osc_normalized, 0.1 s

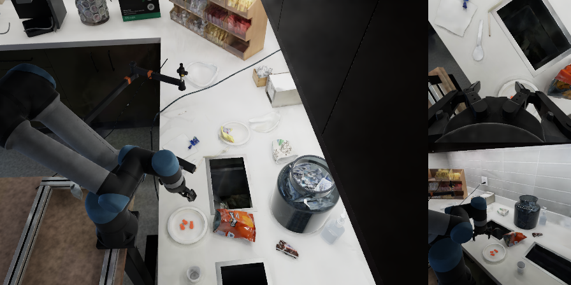R 234 105 78, 9 18 -98, 85 -52 -2, 85. Camera 327 -510 1128, 4 64 -77, 100 -4 1

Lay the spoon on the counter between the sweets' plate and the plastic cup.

[-0.012, 0.085, -0.008, -0.031, 0.022, -0.014, -1.00]
